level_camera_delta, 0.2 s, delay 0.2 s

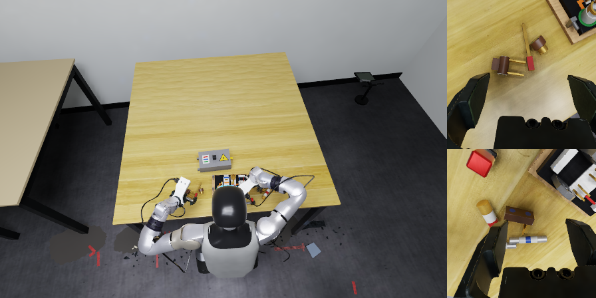R 139 1106 475, 3 99 13, -66 -7 75, 57. L -183 1085 422, 30 77 57, 89 0 -46, 82. Camera 1181, -1 85 53, 100 1 0

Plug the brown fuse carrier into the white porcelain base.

R542513513478536519501 L500500500500500500500
